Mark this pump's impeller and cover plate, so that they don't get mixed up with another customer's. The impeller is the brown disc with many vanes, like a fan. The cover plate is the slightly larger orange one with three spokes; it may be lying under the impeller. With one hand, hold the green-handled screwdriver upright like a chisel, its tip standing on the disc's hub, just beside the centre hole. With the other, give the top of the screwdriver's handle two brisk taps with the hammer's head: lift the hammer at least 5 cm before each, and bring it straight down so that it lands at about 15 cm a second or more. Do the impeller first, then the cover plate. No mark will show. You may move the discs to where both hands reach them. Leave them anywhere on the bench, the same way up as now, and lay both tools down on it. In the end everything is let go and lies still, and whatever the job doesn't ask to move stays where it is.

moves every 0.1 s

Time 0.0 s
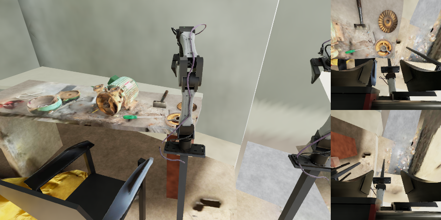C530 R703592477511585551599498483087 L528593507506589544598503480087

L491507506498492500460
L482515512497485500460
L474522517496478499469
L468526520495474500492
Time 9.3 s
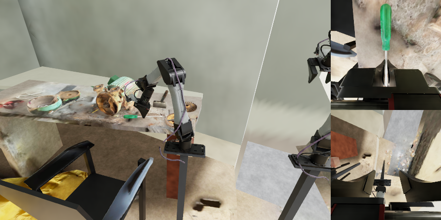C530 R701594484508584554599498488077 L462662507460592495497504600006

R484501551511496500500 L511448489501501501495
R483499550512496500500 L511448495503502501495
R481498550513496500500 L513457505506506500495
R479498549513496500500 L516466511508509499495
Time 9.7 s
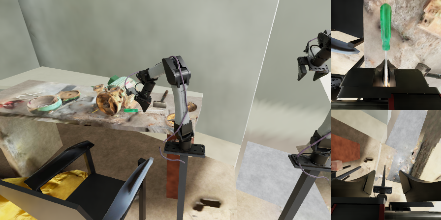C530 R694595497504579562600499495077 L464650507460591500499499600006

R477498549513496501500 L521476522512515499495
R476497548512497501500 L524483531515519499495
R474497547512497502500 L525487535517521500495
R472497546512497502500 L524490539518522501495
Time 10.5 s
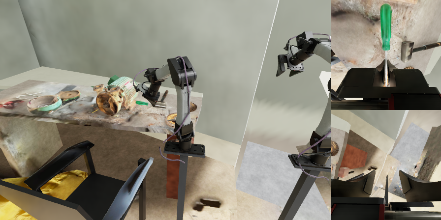C530 R675596520492567574600503507077 L479648523471588537533473590006

R464496538513497504500 L526473540524524506495
R463495538513496504500 L527471539524524506495
R461495536512496505500 L527468536524525507495
R460495535512496505500 L528466535525525508495
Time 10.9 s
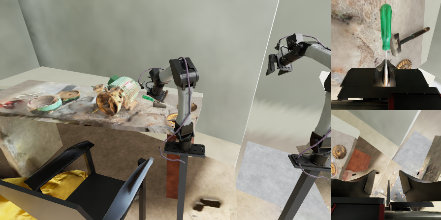C530 R663597528485560578599506514077 L488645530479580557551460576006

R458495532512496506500 L530465532525525508495
R456494530512496506500 L531463531526525509495
R455493528512496506500 L532461528526525509495
R455493527512497507500 L533459526527525510495
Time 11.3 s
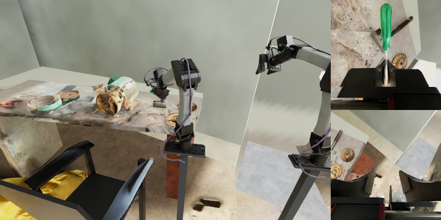C530 R649597534477554581597509521077 L497642535490569572567451556006

R455493524512497507500 L533458523527525510495
R454493523512497507500 L534456520528525511495
R453493521511496508500 L535456517528525511495
R452493520511496508500 L536455515528525511495
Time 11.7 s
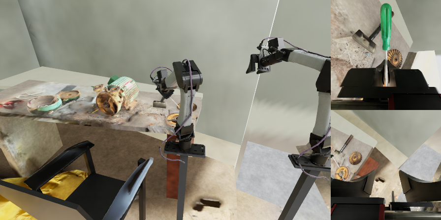C530 R635597539469546583595513528077 L507637538503555583579447532006

R452494517511496508500 L537454513529525512495
R451493515511496509500 L537454510529525512495
R450493512510496509500 L538454505529524513495
R450492511510496509500 L538454502529524513495
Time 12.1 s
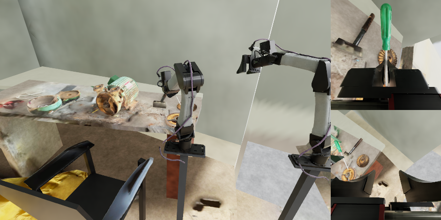C530 R620598540461539583592516535077 L517632538518541590586450505006

R451492509510496510500 L538454499530524513495
R451492507510496510500 L537454497530524513495
R451492505510496510500 L537456493530523513495
R450492503510496510500 L538456490531523514495
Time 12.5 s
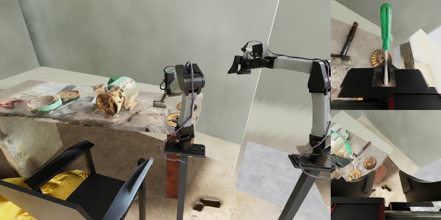C530 R606598540453532582588520543077 L527627536533526591588458479006

R450492501509495511500 L538458486531523514495
R450492499509495511500 L537459484531522514495
R451491497508495512500 L536460481531522514495
R451492495508495512500 L536461479531521514495
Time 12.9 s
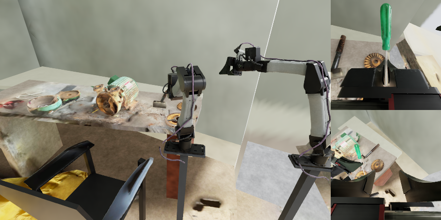C530 R591598538445524580583524550077 L537622530549512586585473455006

R452492493508495512500 L535463477531521514495
R452492491508495512500 L535465476531521514495
R453492489507495512500 L525470482525515511495
R453492487507495512500 L516474489520510508495
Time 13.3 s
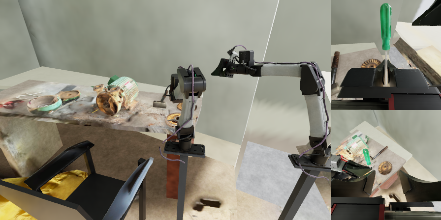C530 R576599533437516576577529557077 L546618524562502578578490438006

R454492485506495512500 L509477494515506505495
R455492484506495513500 L506481496511504504495
R457492486506496512500 L505484497509503503495
R460493488505496512500 L505486497508502503495
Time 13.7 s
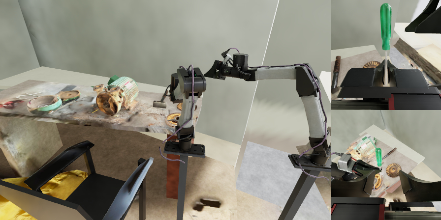C530 R563599527431509572570532563077 L546616524564499577577494436006

R464492496504497510500 L504486497508502503495
R467489504504498509500 L504486497508502502495
R471483512505500509500 L504486497508502502495
R476479514505501508500 L504486497508502502495
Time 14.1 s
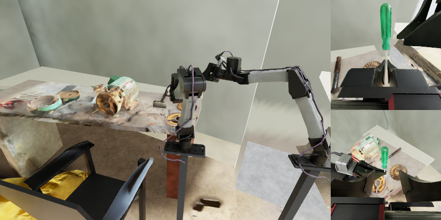C530 R554601528429506570567535565077 L546616524564499577576495436006

R480480512504501507500 L504487497507502502495
R485484508503501506500 L504488497507502502495
R487490506502501504500 L504488497506502502495
R488495505 L504488497506502502495
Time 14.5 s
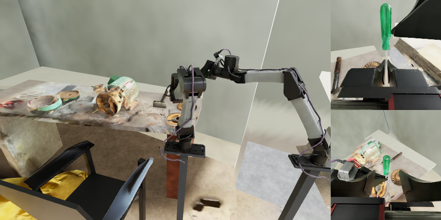C530 R551598531429501570566535566077 L546616524564498576576496436006

R487496506 L504488497506502502495
R487497505 L504488497506502502495
R487498505 L504488498506501502495
R487498505 L503489498506501502495
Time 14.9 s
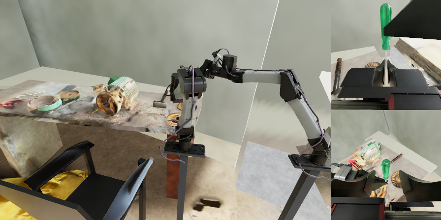C530 R549597533429500570566535566077 L547615523565497576576497435006

R489499503 L502491499505501501495
R492500501 L501494500504500501495
R494500499 L501494500503500501495
R494499499 L501495500
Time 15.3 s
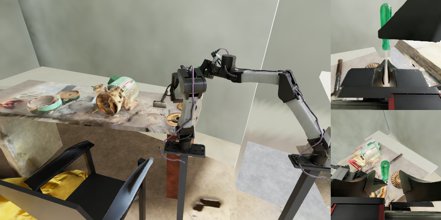C530 R548597534429501570566535566077 L547614523565497576576499435006

R494498499 L501495500
R494498499 L501496500
R494498499 L501496500
R494498499 L500496500
R494498499 L500496500
R494498499 L500496500
R496499499 L500497500
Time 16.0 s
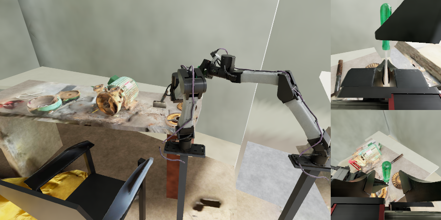C530 R547597533429500571566536566077 L547613523565496576576499434006

L500497500
L500497500
L500497501
L500498501
L500498501
L500498500
L500498501
L500498501
L500498501
L500498501
L500498501
L500498500
L500498500
L500498500
L500498500
R500500501500500500460 L500499500
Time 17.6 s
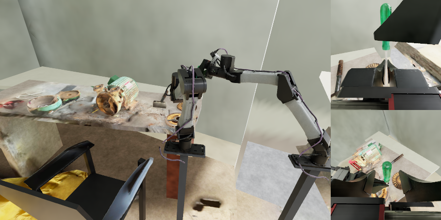C530 R546597533429500571566536566069 L547613523565496576576500435006

R501500501500500500460 L500500500500500500495
R501500501500500500460
R501501501500500500463
R501501501500500500470
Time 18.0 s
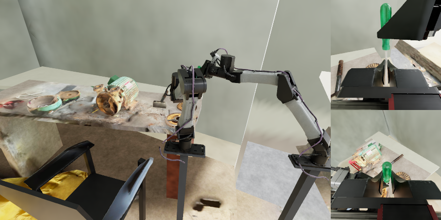C530 R546597534429499571566536566022 L547613523565496576576500435006

R501501500500500500479
R501500500500500500479
R501500500500500500479
L500500500500500500537
L500500500500500500537
L500501500500500500528
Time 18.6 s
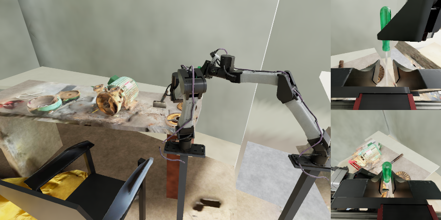C530 R546597534429500571566536566022 L547613523565496575576500435041

R501498500
R501498500
R501498500 L500502500
R501498501 L500503500
R501498500 L490504490
